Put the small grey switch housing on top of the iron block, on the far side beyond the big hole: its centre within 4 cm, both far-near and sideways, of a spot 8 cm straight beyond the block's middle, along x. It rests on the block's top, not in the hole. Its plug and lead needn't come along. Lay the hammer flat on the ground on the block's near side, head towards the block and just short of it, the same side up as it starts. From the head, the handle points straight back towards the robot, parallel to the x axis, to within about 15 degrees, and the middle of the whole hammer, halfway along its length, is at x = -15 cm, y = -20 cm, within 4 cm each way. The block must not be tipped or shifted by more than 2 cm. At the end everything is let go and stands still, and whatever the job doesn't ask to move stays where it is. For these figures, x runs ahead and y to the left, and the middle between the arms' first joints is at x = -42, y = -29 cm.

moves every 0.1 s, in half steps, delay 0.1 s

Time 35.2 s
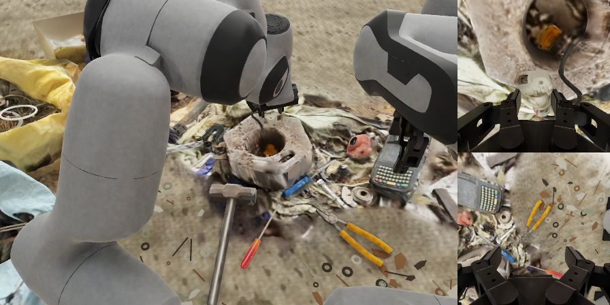C548 R571638368501600501482501402085e549555250 L526690453508596528402513485040e481567350

L510514516504500492500
L507514512504500494500
L505510509
L504506505
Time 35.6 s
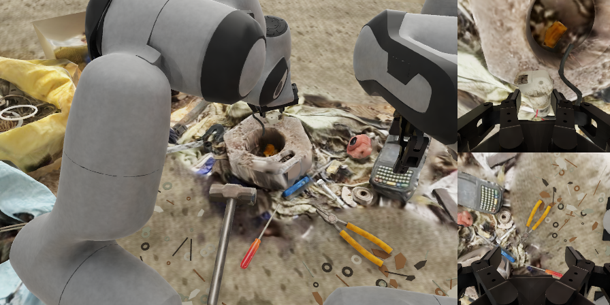C548 R571638368501600501482501402085e549555250 L526691455510595529403516484040e481568351

hold
L502496499
L500496500
L499496498
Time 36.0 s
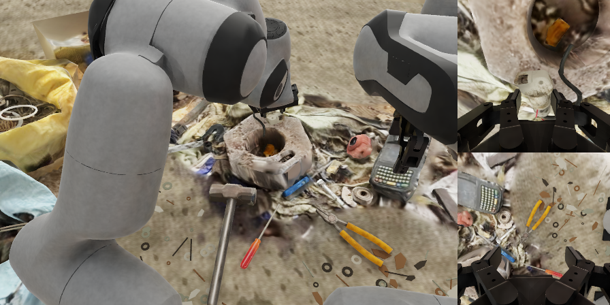C548 R571638368501600501482501402085e549555250 L527692455511595530403516484040e481569352

L497498497
L497498497
L497498497
L499498496
L499498496
L499498496
L500498496498500505500
L501500497497500510500
L503500497497500514508
L504500499495500517508
L504502500494498519510
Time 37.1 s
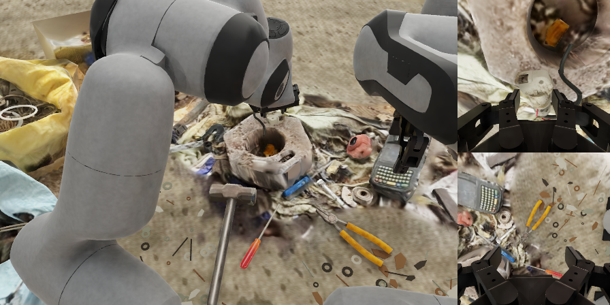C548 R571638368501600501482501402085e549555250 L528692455510595529402514486046e482569351

L503506503495496521505
L501508504494496519506
L500512506496494518500
L496514508497494514500
